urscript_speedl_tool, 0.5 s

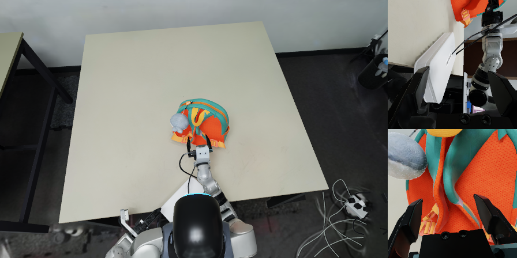R 15 861 395, -15 1 99, 99 0 15, 69. L -147 934 104, 63 16 76, 25 -97 -1, 77. Camera 1004, 0 89 45, 100 0 0

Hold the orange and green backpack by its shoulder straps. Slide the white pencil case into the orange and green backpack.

speedl(in_tool([0.000, 0.000, 0.000, -0.01, 0.00, 0.00]), a=5) # right
rq_move(39) # right
speedl(in_tool([-0.066, -0.076, -0.011, -0.24, 0.03, -0.31]), a=5) # left
rq_move(63) # left
